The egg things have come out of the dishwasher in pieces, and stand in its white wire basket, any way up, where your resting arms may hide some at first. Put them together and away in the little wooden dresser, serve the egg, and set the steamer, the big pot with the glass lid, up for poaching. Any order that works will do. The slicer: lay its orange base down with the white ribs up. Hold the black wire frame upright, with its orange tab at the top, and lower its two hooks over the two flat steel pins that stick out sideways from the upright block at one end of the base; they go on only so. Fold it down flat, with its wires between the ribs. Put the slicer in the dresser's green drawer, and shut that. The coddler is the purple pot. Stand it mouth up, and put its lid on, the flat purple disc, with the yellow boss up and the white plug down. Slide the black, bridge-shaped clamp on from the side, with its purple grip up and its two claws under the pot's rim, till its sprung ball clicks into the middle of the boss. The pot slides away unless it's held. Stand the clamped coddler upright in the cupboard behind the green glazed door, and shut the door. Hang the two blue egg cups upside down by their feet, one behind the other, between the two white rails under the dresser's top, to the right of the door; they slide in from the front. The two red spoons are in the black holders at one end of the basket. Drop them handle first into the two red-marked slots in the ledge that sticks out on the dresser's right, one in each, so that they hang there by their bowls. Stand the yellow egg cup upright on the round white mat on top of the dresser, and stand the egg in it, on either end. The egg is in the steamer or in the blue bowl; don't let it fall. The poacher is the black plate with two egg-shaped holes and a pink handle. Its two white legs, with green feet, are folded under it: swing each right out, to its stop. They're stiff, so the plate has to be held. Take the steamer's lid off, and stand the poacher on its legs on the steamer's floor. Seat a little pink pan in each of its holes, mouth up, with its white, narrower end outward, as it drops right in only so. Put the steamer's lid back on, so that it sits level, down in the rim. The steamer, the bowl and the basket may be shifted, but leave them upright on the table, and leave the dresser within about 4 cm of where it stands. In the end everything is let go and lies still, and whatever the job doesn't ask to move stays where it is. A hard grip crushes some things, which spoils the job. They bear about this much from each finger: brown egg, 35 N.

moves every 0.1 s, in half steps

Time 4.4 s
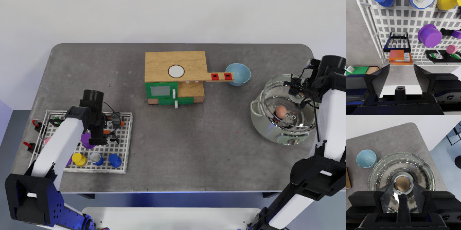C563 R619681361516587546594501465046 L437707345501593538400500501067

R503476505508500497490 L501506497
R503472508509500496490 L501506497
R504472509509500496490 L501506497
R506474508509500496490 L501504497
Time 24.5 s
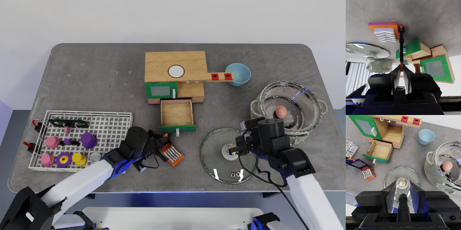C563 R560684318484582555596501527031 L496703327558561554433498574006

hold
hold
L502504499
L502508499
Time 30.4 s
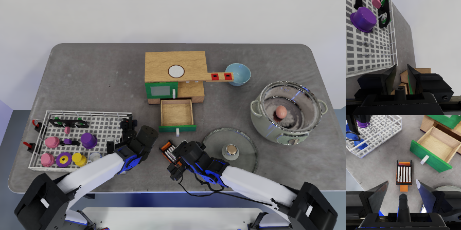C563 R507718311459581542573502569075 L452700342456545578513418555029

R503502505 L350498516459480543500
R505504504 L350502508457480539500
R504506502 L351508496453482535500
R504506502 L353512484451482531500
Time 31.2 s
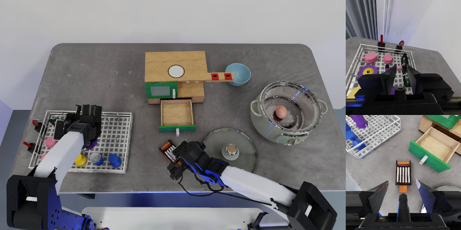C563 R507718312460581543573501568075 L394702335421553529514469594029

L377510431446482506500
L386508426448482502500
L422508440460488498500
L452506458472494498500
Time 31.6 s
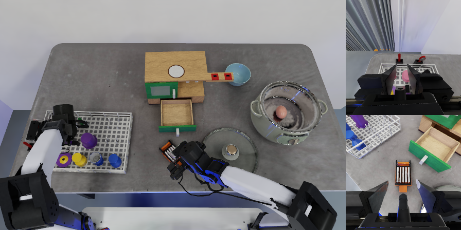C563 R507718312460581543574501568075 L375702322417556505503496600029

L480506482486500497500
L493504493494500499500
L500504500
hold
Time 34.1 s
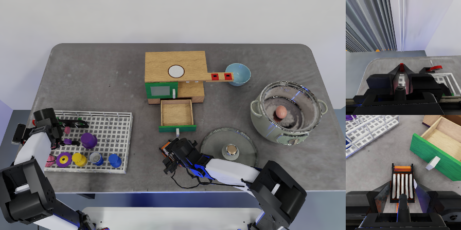C563 R501731319460581543574501568060 L362711321419559502503501600009

L502488499
L500476500
R502480499 L499438498
R502458499 L496404501
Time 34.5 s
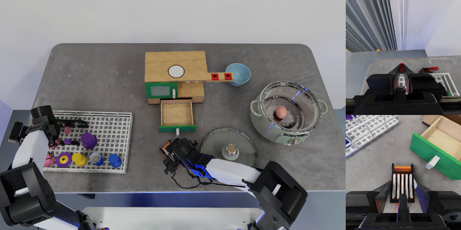C563 R502730319461582542574501568060 L362705322420561502504502600009

R505418504501506502490 L496410498
R508390512501510502490 L498438497
R519384521498520501490 L499470496
R528392527496530498490 L498484497
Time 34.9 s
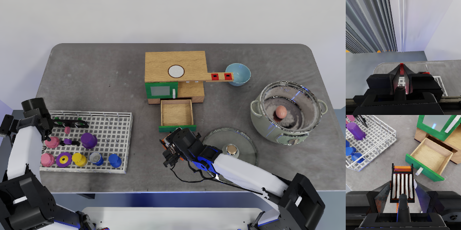C563 R503710321462581545578502563060 L362695321420560502504502600009

R525436565496546498490 L499490498
R516474598498558497490 L497488499
R512518627501570497490 L498488501
R512536637502574499490 L498488501
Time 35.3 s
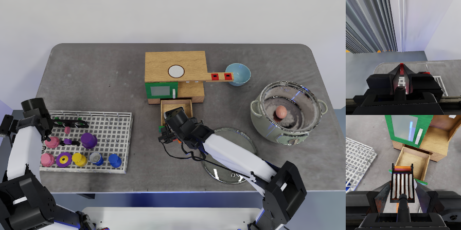C563 R504707340481583553595501531060 L362695321420561502504502600009

R515536616506564501490 L498490501
R517530588506550501490 L498494501
R513510547506528501490 L497496499
R506500520504514499490 L500496500
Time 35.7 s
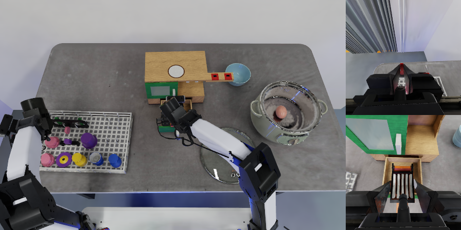C563 R507713354496582557600502506060 L362694321420560502504501600009

R503492508504506499490
R502494506
R502496506
R502496506
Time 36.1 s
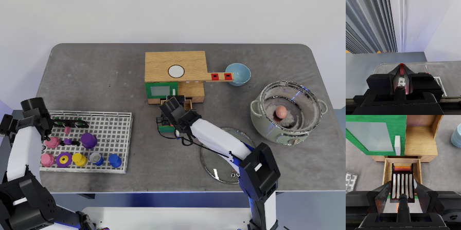C563 R507713354496582558600501504060 L362694321420559502503501600009

R501496504
R499496503
R499496503
hold
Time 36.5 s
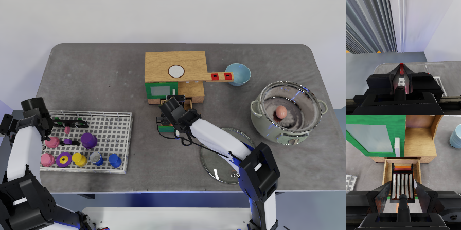C563 R507712355497581559600501504060 L362694321420559502504501600009

hold
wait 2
R499506520
R497510538
R499520544502500499490
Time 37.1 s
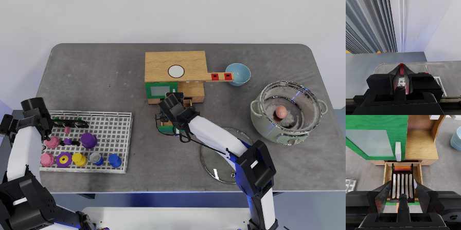C563 R506713359498580559600501502060 L362694321420559502504501600009

R500526542
R497536524
R496542508
R496544501
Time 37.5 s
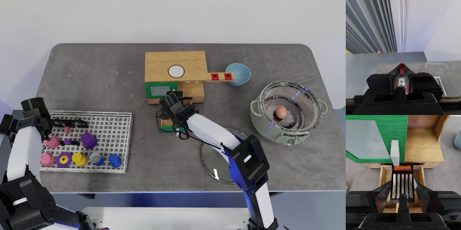C563 R506720364498580560600501502060 L362694321420559502504501600009

R497546502
R496536505
R498528508
R498518504
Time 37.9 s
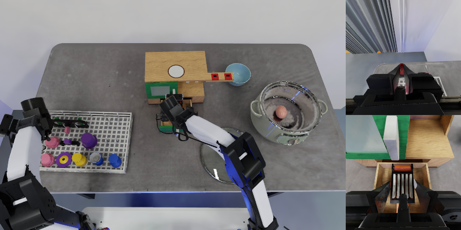C563 R506726365498580560600501502060 L362694321420559502504501600009

R498516501
R497510499
R499508498
R501506497499496503514
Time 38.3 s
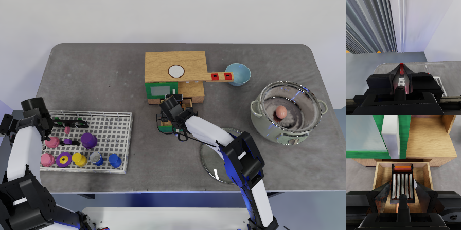C563 R506727365498580560600501503060 L362694321420559502504501600009

R501506497499496503511
R499502498498498501509
R499500496
R500504493
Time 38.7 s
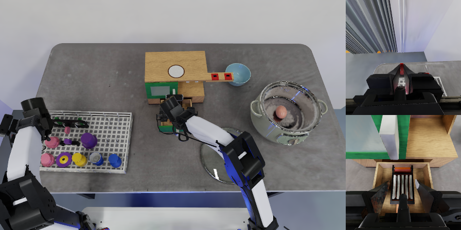C563 R506727366497579561600502503070 L362694321420559502504501600009

R501504494
R500476493
R502448492
R499424484503498501500
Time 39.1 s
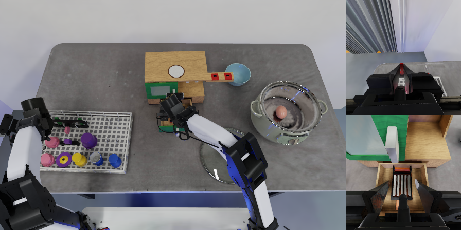C563 R506721364497580560600502504070 L362694321420559502504501600009

R496418473504498499500
R489458435513492498460
R487496404523490499460
R495520384530488501460
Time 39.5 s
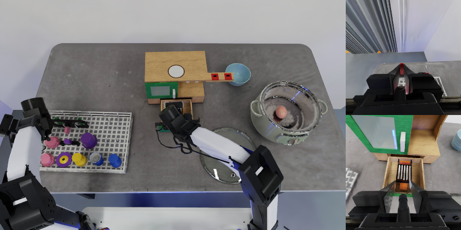C563 R505716349493575566599500510031 L362694321420559502504501600009

R507516383534488503463
R496516423533490506475
R479528459529492507493
R463526503522496507500
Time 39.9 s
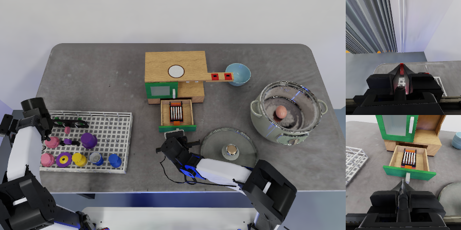C563 R503721335486563577598500518000 L362694321420559502504501600009

R458526527513498505500
R470512523508500504500
R489500512505502504500
R499496506
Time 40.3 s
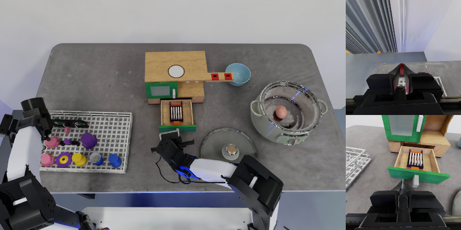C563 R498724337483559579598502520000 L362694321420559502504501600009

R501498504
hold
hold
R499500523
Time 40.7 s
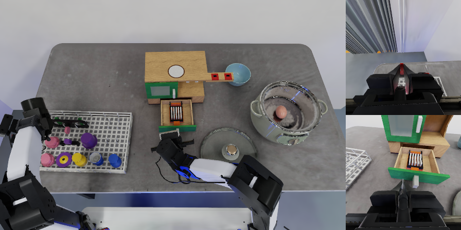C563 R498724338484559579598502519000 L362694321420559502504501600009

R498498543502502499500
R499498569
R496500583
R494498594
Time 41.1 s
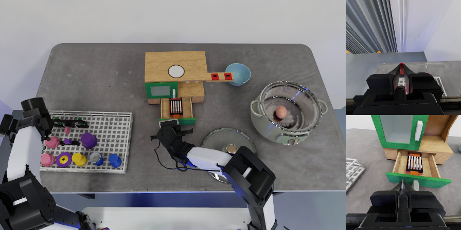C563 R498723352485558580599501517000 L362694321420559502504501600009

R495498595
R495498595
R495498595
R495498574
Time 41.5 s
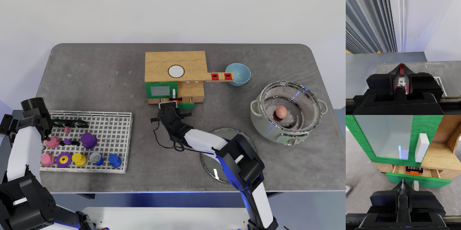C563 R497723370485558580599501517000 L362694321420559502504501600009

R496500554
R498502526
R498504508
R497504499
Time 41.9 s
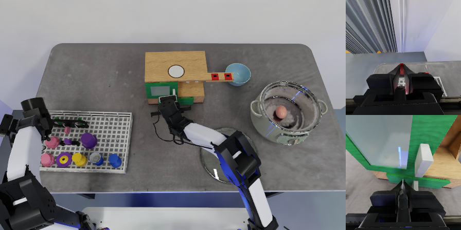C563 R497723375485558580598501518000 L362694321420559502504501600009

R497504499
R497504499
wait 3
R499502506
R499500513
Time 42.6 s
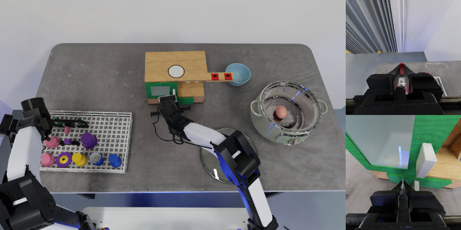C563 R497723375485559580598501518000 L362694321420559502504501600009

R501500512
R501498516503500501500
R500500500500500500500
R500500500
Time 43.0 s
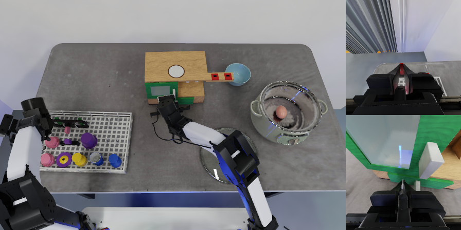C563 R496724375485560579598500519000 L362694321420559502504501600009

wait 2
R502486472 L524498525513504494493
R504472442 L551496550525508487493
R504456429496502505500 L588494575540514477493
R502450428494504512500 L611492584546514468493
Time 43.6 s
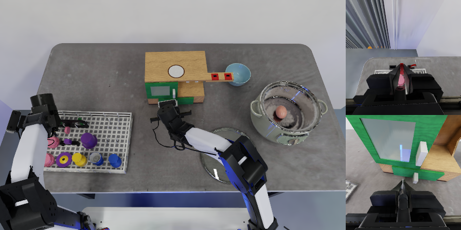C563 R497719365483561578598502519000 L373693331425564517509484598009

R516458450478512528540 L626490581544514462493
R524466471463520542540 L633488573542512459493
R530464477452526550529 L638486560537512455493
R530460470447528554510 L643484552535512452493
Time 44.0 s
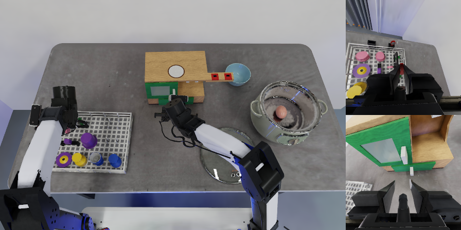C563 R501711360475571565595529504039 L398690345445573541511457590009

R529454458444532553500 L647484537530510448493
R530452452443534551500 L653484528524510447493
R532446444439538549500 L654490515519510446493
R535442437438538548500 L655494507516510445493
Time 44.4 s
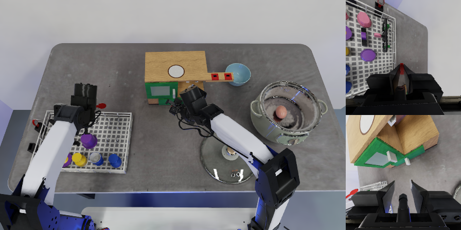C563 R507701352462581545578554469040 L427687350473578556501442581009

R534436430434542545500 L655502495510508444493
R535432425433542544500 L656506490506510442493
R534426418430544543500 L654510477499510442493
R534420416429546542500 L654506467495510443493
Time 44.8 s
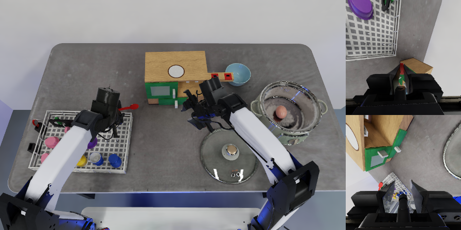C563 R513688340448582524549551429040 L456688347505581559487442580009

R528426420436540534500 L651504452490510444493
R524432425442534528500 L648502444487510446493
R513462452463520516500 L640498432481510448493
R506484474483510507500 L636496426478512450493
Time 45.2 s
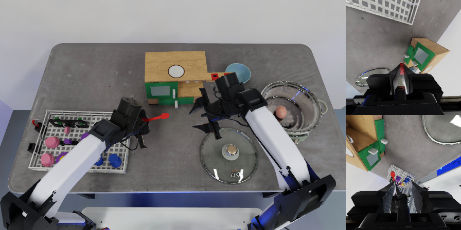C563 R517677330439578511527534410040 L483689335534579550476455586009

R502498489494502502500 L602496437480510460493
R502498492 L572496453485506471493
R503496493 L533496477491502484493
R503498493 L515496490497502492493
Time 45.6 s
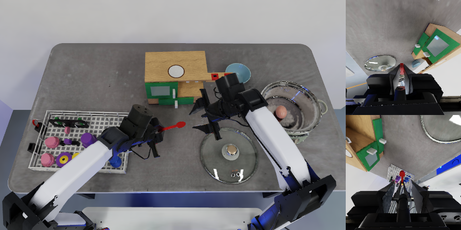C563 R517678330438578510527533409040 L494689328547577543473466590009

R501496494 L506498498
R501498497 L504498499
L504498499
L504498499
L504498499
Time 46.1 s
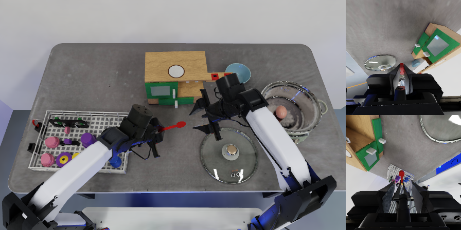C563 R517677329438578510527532409040 L494688328548577543473466590009

hold
hold
hold
hold
R485520506
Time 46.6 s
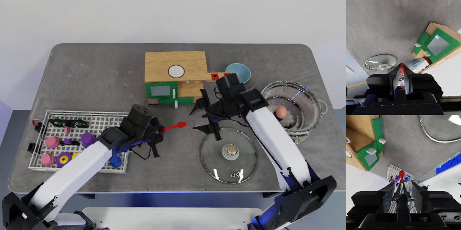C563 R517678329438578510527533409040 L495688328548576543473466590009

R471540510501498502500
R460554516
R458558517501500502500
R469542514
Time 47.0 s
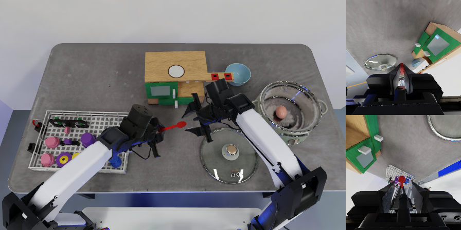C563 R510686331437577508528533410040 L495688328549576543473466590009

R479528512
R490514510
R496510505
R499510503500500500460
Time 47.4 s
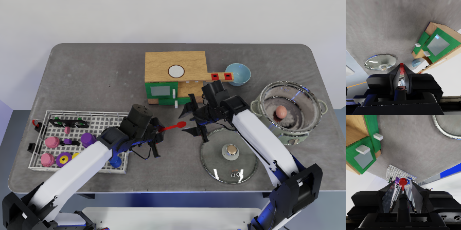C563 R508688332436577509527533410033 L495688328548576543473466590009

R499508503500500500460
R499506503500500500475
R498504501502500499479
R498504501502500499479
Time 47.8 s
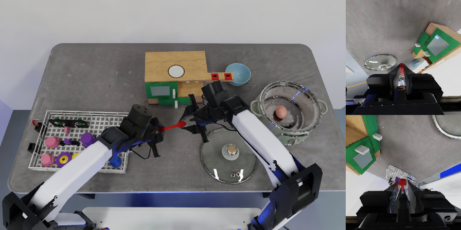C563 R508688331436577509527533410022 L495688328548576543473466590009

R499504503502500499479
R501502504
R499502503
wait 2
L502500499499500498518
L502500499499500498518
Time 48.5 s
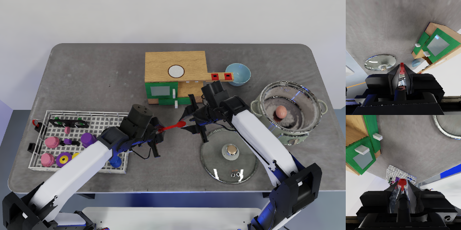C563 R508689332437577510527534410022 L495688327549576542473467590018

L501500497500500500514
R501498497 L496502501
R499498496 L494502502
R499498496 L494502502
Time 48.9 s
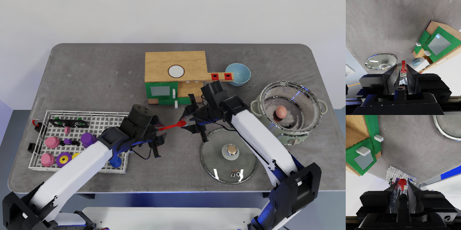C563 R508689332437577510527534410022 L495688327549576542474467591025

R499498496 L496502501
L486486490
L476468480
R520492525526490492490 L452460494501496509500
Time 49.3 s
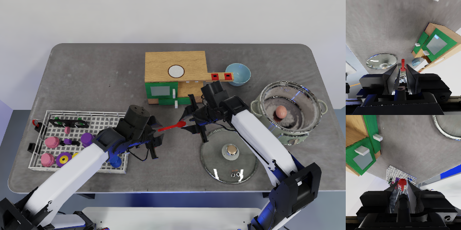C563 R508689332437577510528535411022 L492684326548576543473466590025

R539486553554478483490 L433462512504494517500
R556476578573472472490 L405488549511490536514
R563470585580468464490 L385508577512488550514
R568464584578468458490 L369522585511486558508
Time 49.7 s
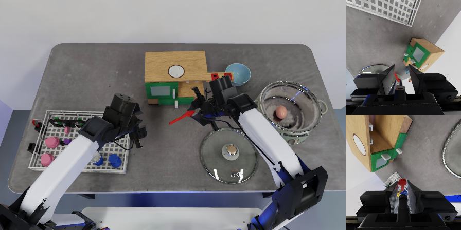C563 R518686344446578531550559437022 L474682336527582551474455586038

R571458582576468452490 L364522577506488561500
R576454579573470447490 L357516564501492562500
R581448575570472442490 L352514556496492561500
R585444570566476437490 L348518544489494561500
